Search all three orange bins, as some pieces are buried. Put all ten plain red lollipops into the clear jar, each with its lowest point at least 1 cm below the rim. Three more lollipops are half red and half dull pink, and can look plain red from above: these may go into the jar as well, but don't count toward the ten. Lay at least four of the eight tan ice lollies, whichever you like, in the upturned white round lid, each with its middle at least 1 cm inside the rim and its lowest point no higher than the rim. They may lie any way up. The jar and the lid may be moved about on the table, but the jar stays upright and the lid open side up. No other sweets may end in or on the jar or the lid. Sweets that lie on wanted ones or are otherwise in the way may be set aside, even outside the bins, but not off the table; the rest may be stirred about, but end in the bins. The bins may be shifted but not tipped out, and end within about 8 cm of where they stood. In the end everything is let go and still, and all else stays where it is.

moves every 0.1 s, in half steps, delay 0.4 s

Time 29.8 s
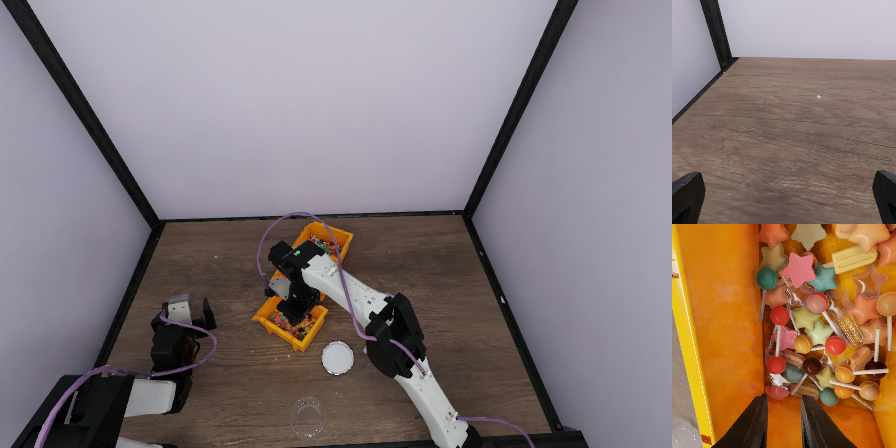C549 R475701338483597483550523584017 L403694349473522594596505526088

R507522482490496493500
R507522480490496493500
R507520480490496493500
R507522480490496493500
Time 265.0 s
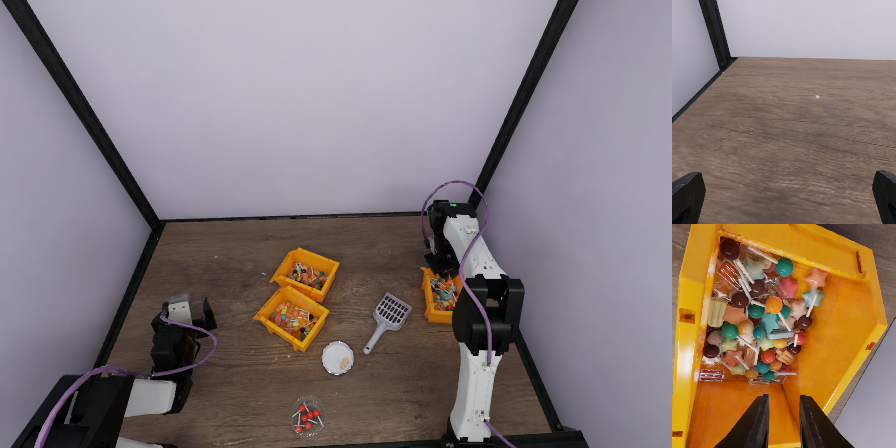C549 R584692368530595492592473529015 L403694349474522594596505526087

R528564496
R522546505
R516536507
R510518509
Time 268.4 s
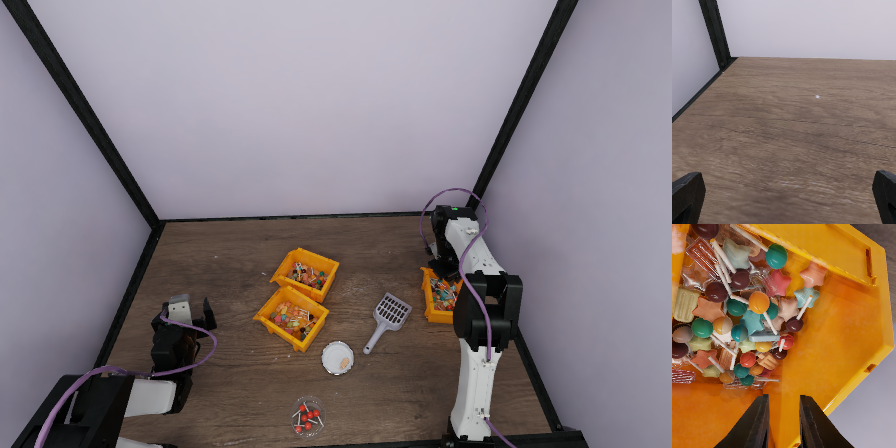C549 R587700365533593486589474537015 L403694349474522594596505526087

R499512510
R498508506
R498506504
R498506502
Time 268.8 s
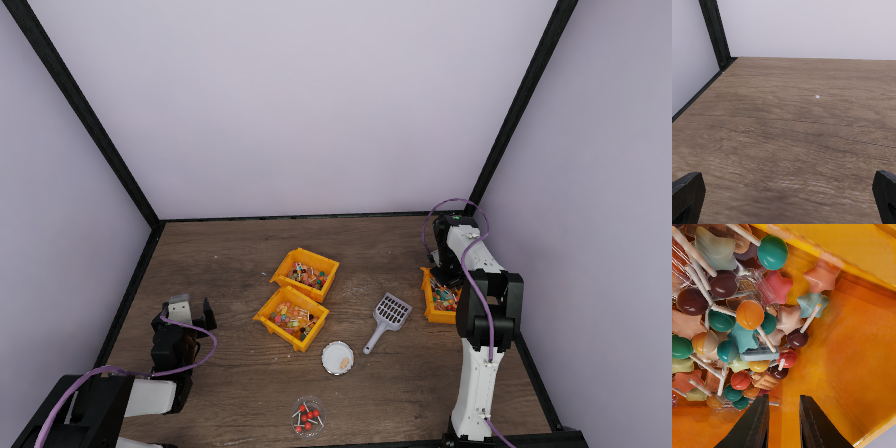C549 R590705365533594486590474536015 L403694349474522594596505526087

R498506502
R498506502
R498506502
R498506502
R498506502
R498506502
R498506502
R498504502
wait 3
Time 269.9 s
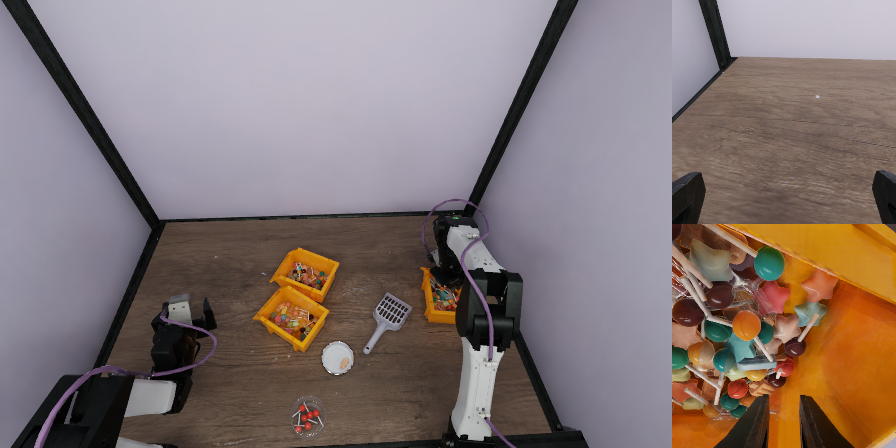C549 R590706365533594486589474537015 L403694349474522594596505526087

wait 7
R500504502
R504508502
R508514500502502500500
R510518499
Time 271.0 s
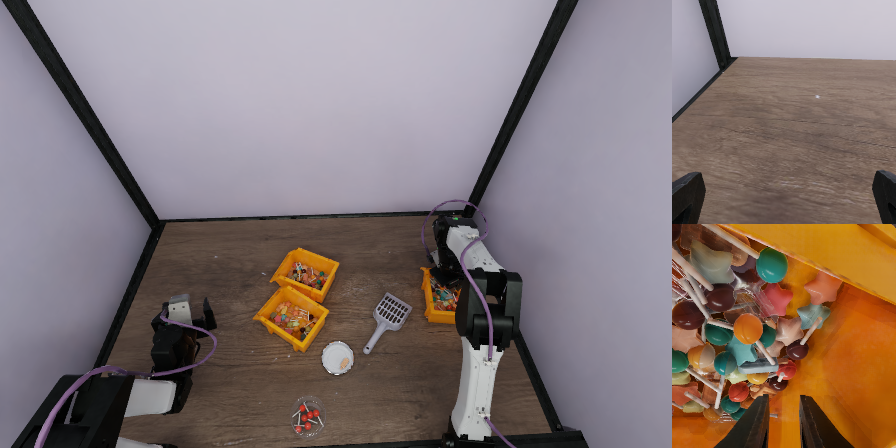C549 R590706365532594486590475537015 L403694349474522594596505526087

R508520496
R502518494
R498514494
R498514492
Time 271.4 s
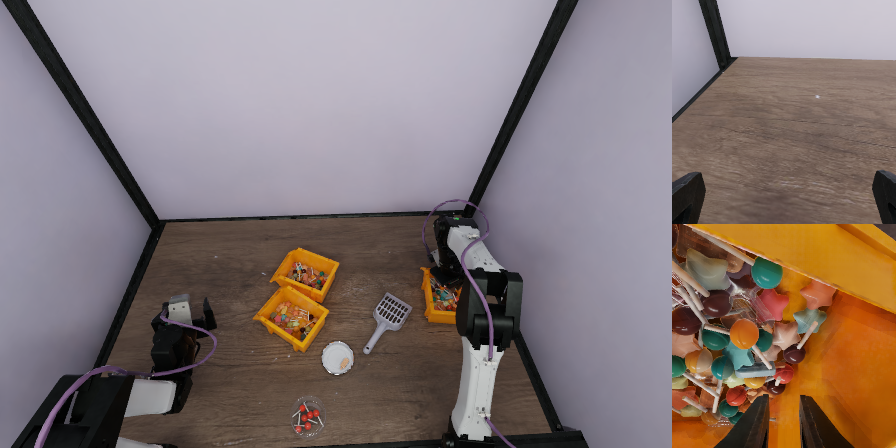C549 R591707366532594488590474536015 L403694349474522594596505526087

R499512490
R499514490
R499512490
R499512490
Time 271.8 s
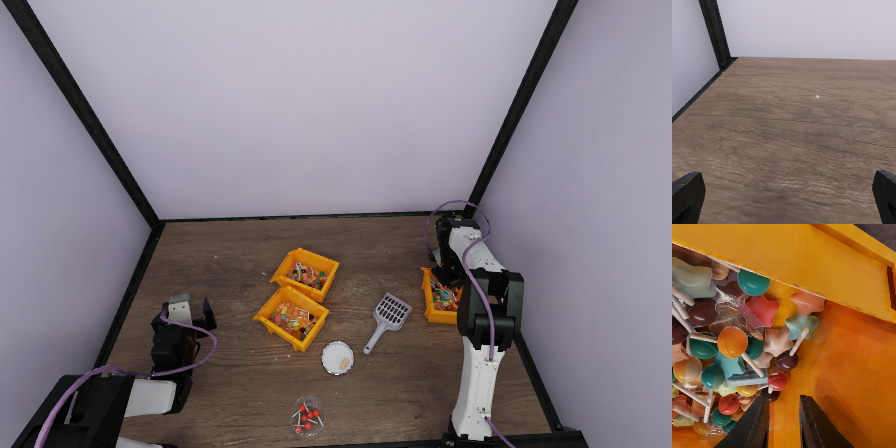C549 R591707367532594489590474535015 L403694349474522594596505526087

R499512490
R499512490
R499512490
R499512490
R499512490
R499512490
R498508494
R498504498
hold
R498506500
R498514500
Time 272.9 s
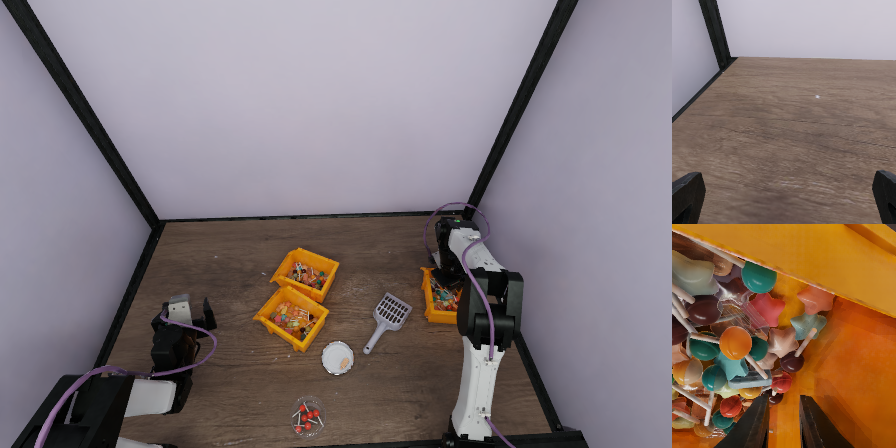C549 R591709365532594486590475536015 L403694349474522594596505526087

R498522500
R498526500
R498520502502500502500
R498516502
R498512504
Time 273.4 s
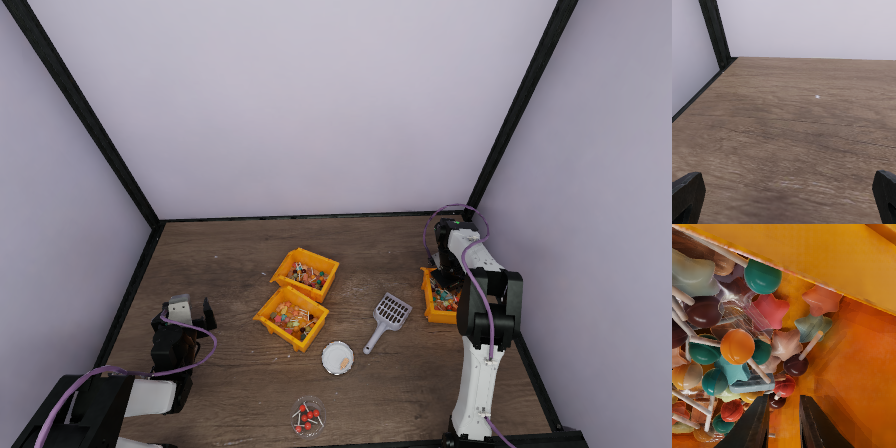C549 R591711365532594486590475536015 L403694349474522594596505526087

R496514502500500504500
R496514502
R496512502
R496512502
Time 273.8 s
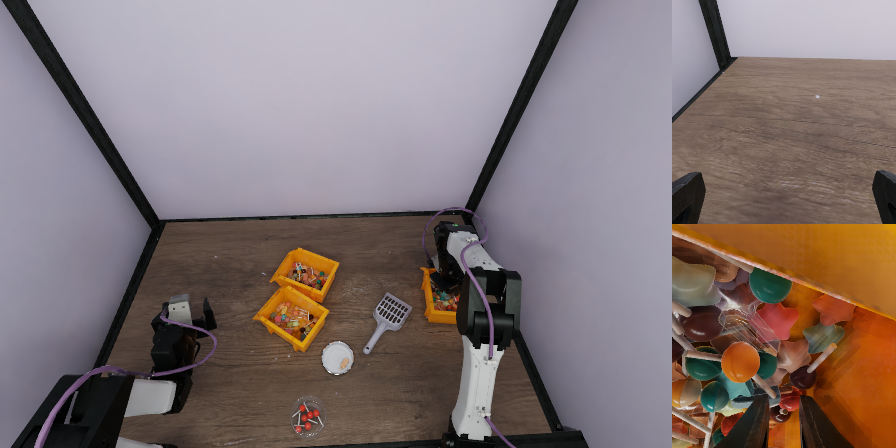C549 R591713365532594486590475536015 L403694349474522594596505526087

R496512502
R496512502
R496512500
R496512500
R496512500
R496512500500500502495
R496512500500500502495
R498512500500500502495
R498512500500500502495
R498512500500500502495
R500510500500502502495
R500510500
R500510500
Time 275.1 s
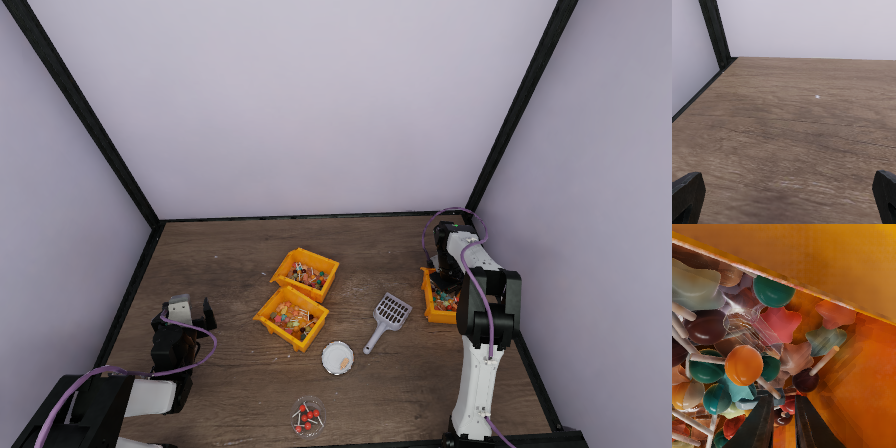C549 R591713365531594486590476536007 L403694349474522594596505526087

R500510500
R500510500
R502510500
R502510500
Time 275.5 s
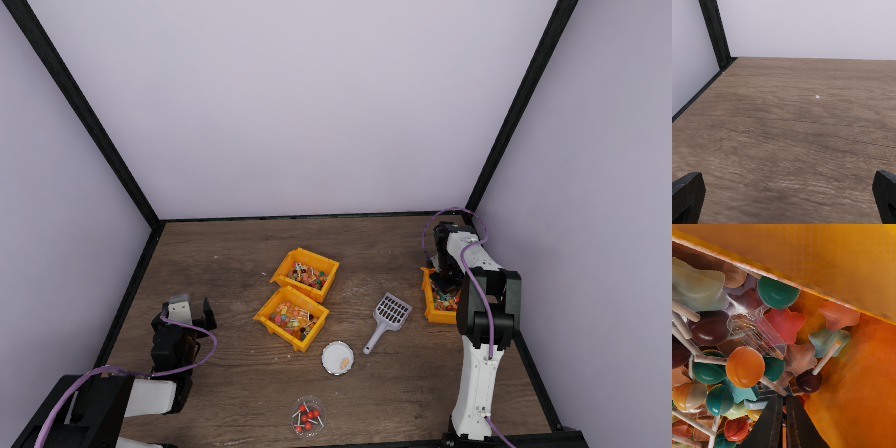C549 R590713365530594486590476536001 L403694349474522594596505526087

R500510500
R502508500
R502510500
R502508500
R502508500
R502508502
R502508500
R502508500
R500500500
R500492502
R496468502502500498500
R494446504
R488412507506500496500
R479380511510500497500
R473366511512500495500
R468358506514502495500
R468374500512500495500
R474390495512498497500
R484416493506486500500
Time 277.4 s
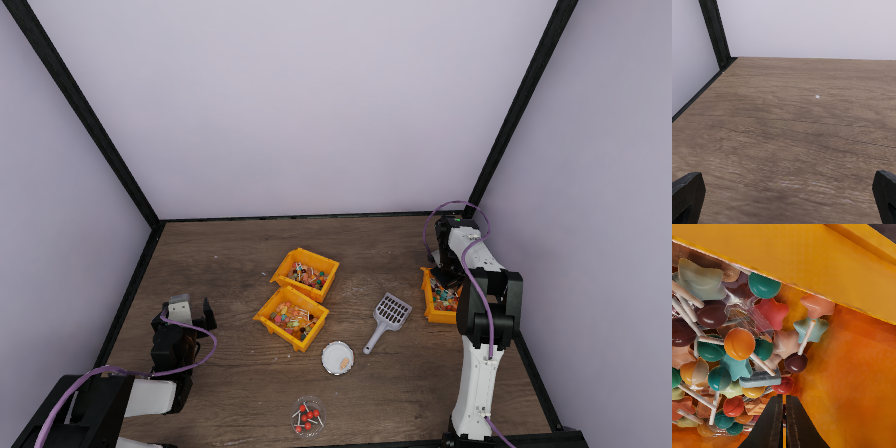C549 R590705367530595488590476536001 L403694349474522594596505526087

R490432495504474504500
R489440509499448512500
R485444517499428520500
R485444525499412524500
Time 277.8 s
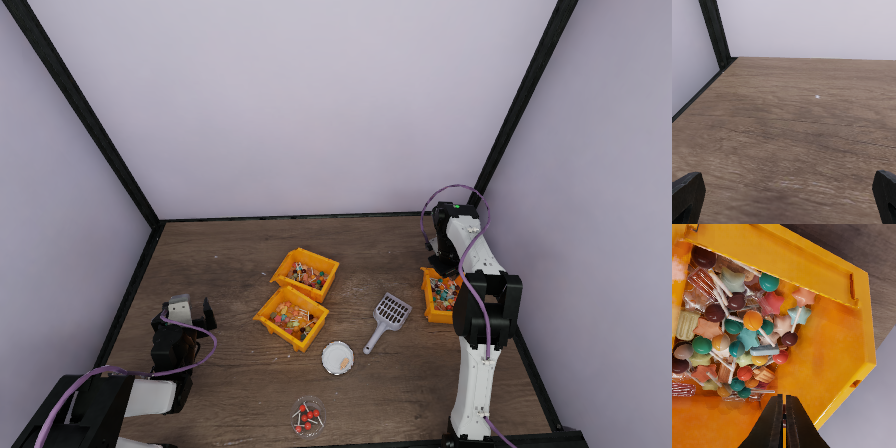C549 R586696369531595491590475536001 L403694349474522594596505526087

R487450525497402526500
R488454527499396526500
R484460529501392526500
R483472525501394524500
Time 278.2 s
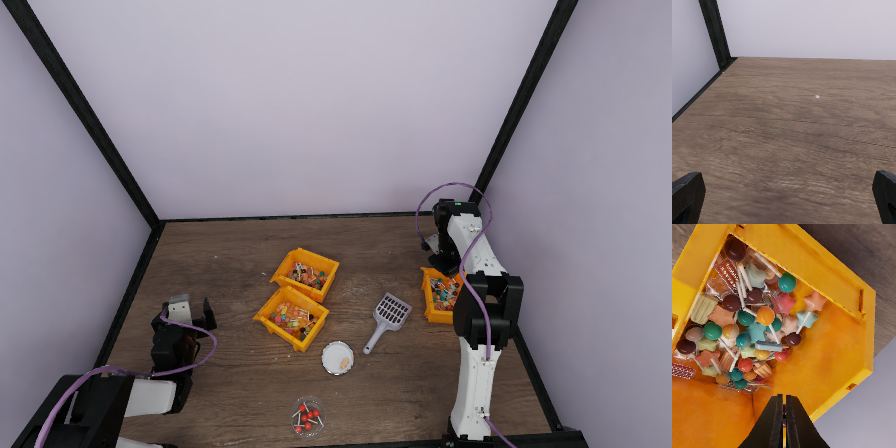C549 R585694371525597494579483559001 L403694349474522594596505526087

R481482525501394524500
R483504521499410520500
R483518519499424518500
R485538511495448514500
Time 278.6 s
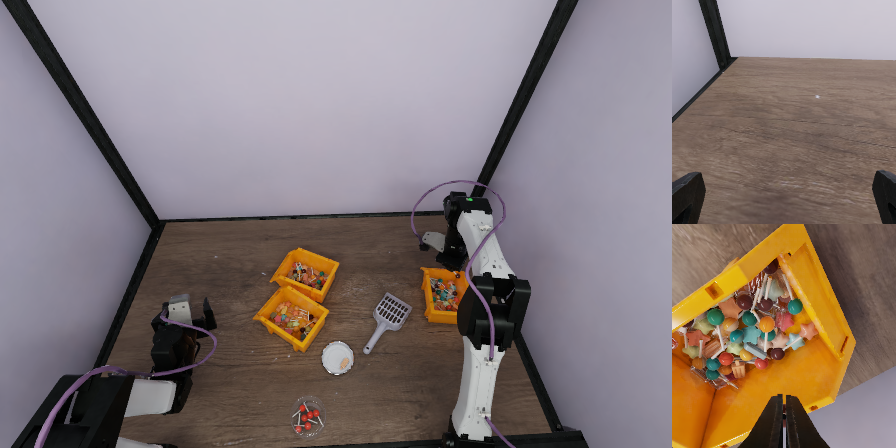C549 R585691374514599501546492588001 L403694349474522594596505526087

R487550509495466510500
R490550505496480508500
R492544502496490506500
R494532504500494504500
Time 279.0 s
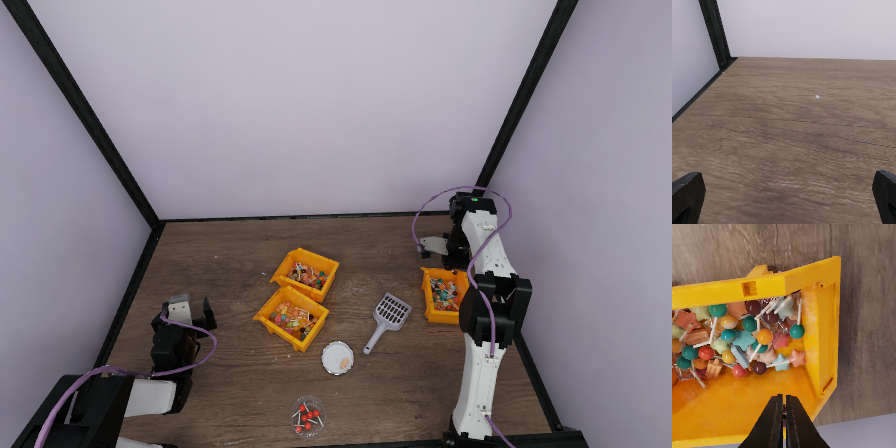C549 R584695377504600501512498599001 L403694349474522594596505526087

R496528506
R496532504
R496538506
R496530506
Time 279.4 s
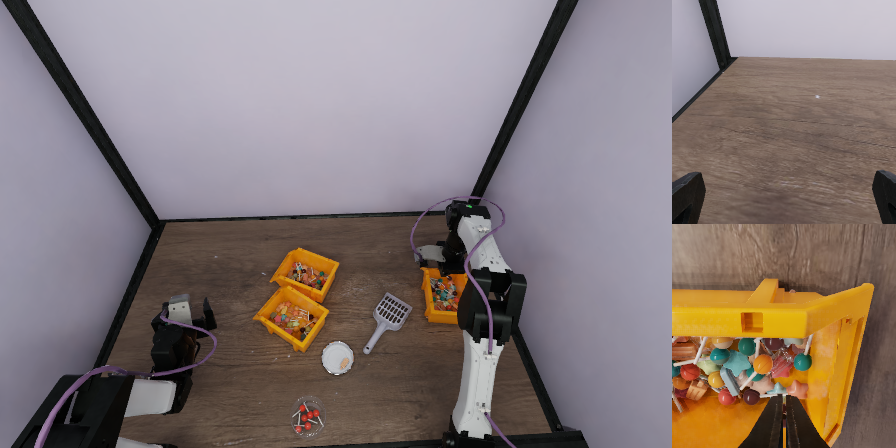C549 R583704376502600497505503600001 L403694349474522594596505526087

R496520508506498502500
R496510508
R494506508
R496498506504498502511
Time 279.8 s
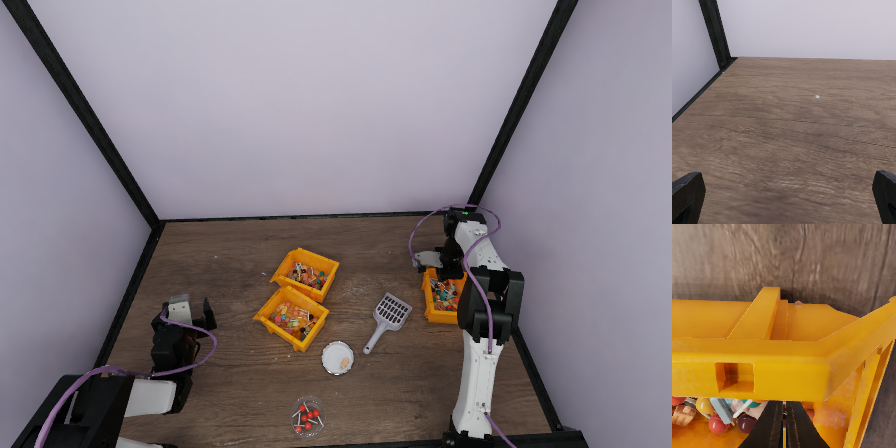C549 R583710376502600496504504600001 L403694349474522594596505526087

R496498506502498502511
R496496504502498502509
R494494502
R494490502
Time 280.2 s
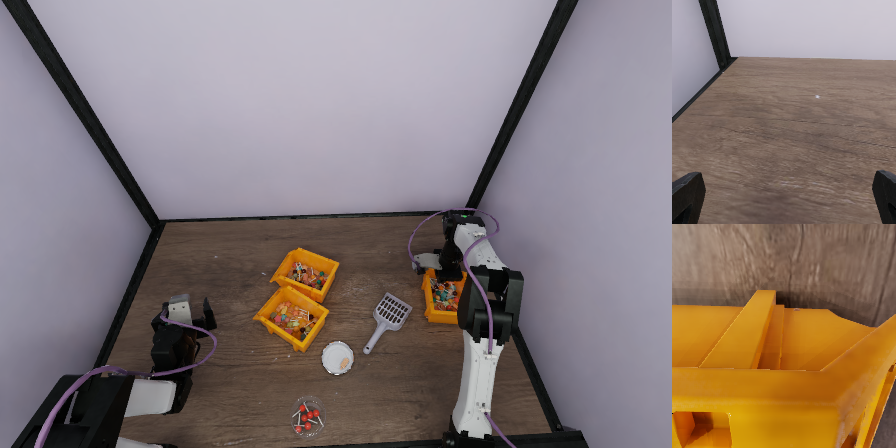C549 R583712376502600497504502600002 L403694349474522594596505526087

R494488502
R494488502
R494488502
R494488502
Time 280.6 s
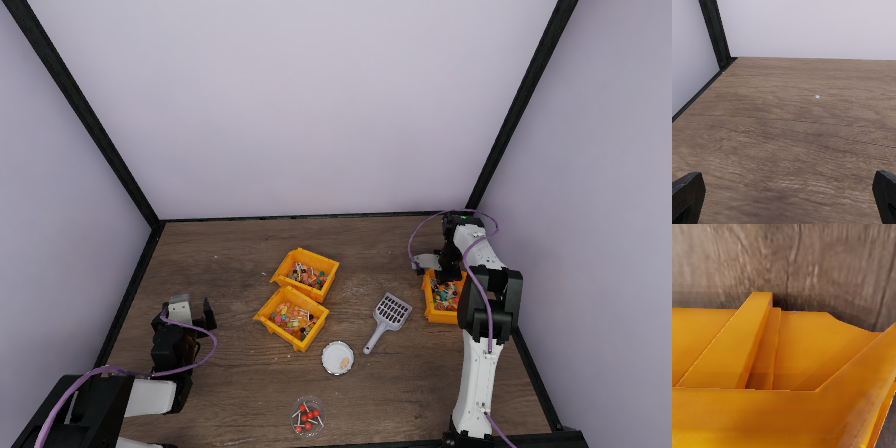C549 R583713377502600498504502600011 L403694349474522594596505526087

R494488502
R494488502
R494488502
R494488502
R496488504
R496490504
R498488504
R498490506
R496488504
R498488504
R498488504
R498488504
R498490504
R498490504
R498490506
R498490504
R498488504
R498490506
R498490506
R498488506
R498490506
R498490506
R498490504
R498490506
R498480506
R498472504
R498446506
R498422504506500500500
R498394502508500500500
R496382494508500498500
R497378490510500499500
R497380488510500499500
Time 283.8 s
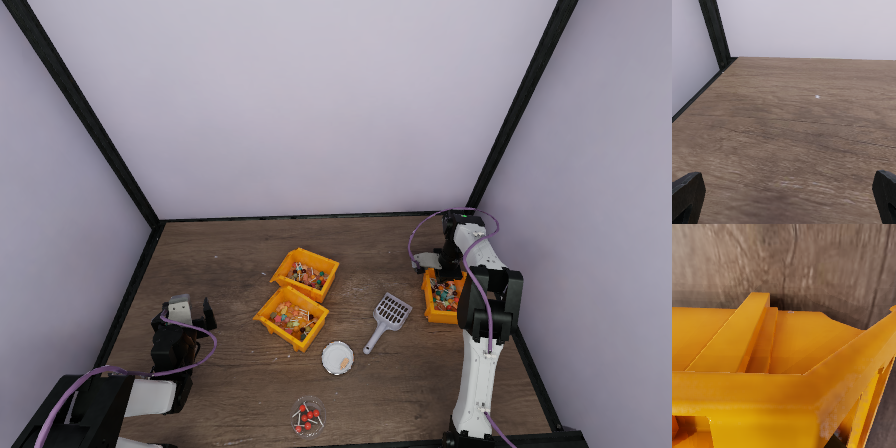C549 R583709378501600500504500600011 L403694349474522594596505526087

R500404472514502505500
R504424460515506511500
R516440427527518525514
R527448413540528538514
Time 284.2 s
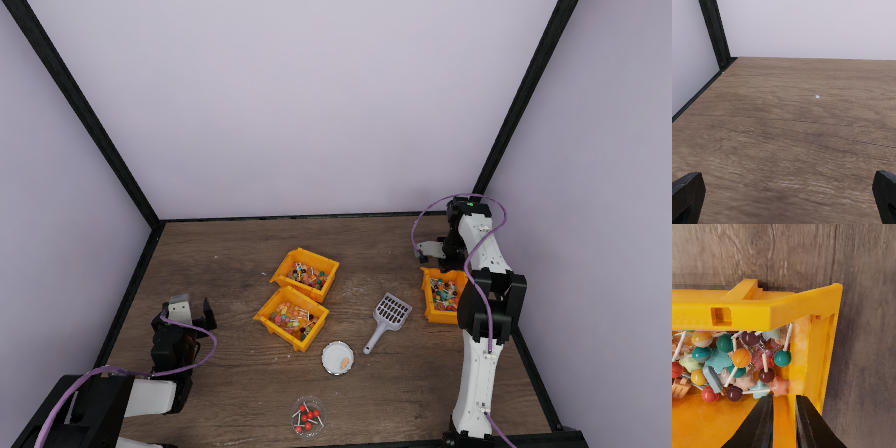C549 R583698380502600503504497600011 L403694349474522594596505526087

R533452406551536549510
R534446422561540553500
R520452457556530545500
R507462478546520539500
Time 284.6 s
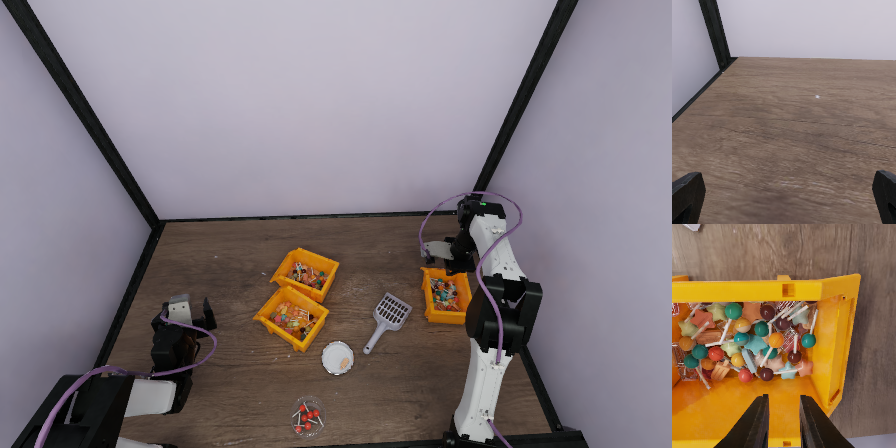C549 R584693370495600504509496600020 L403694349474522594596505526087

R494470506533508524500
R483478513523500515500
R485478515518498507500
R489476511514498503500
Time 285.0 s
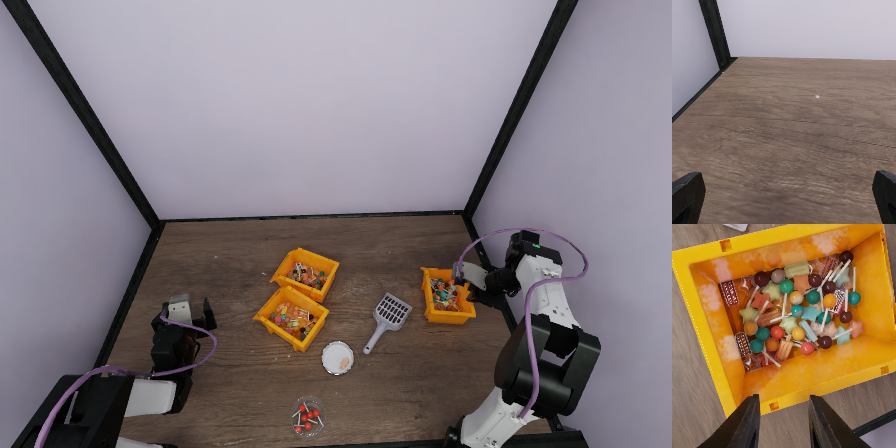C549 R593689351475593529536481591025 L403694349474522594596505526087

R492478508512498503500
R492478506510498503500
R492478504510500501500
R494478504508500500500
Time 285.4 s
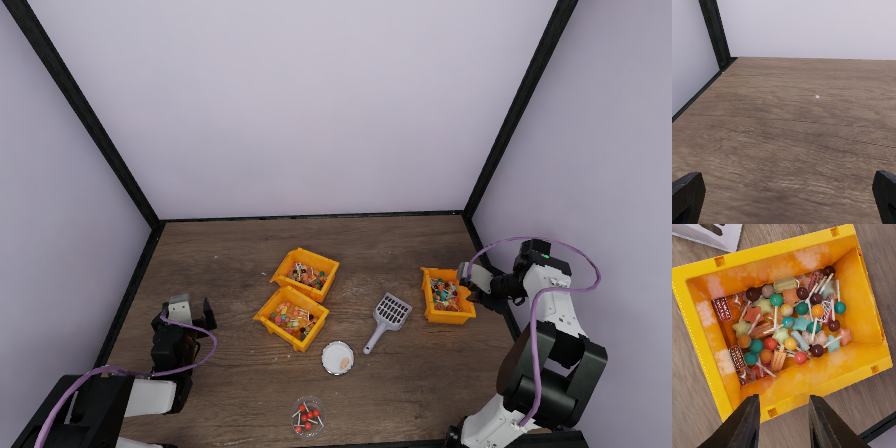C549 R592689353470589534538478590025 L403694349474522594596505526087

R494480504508500500500
R494480504508500500500
R494480504508500500500
R494480504508500500500
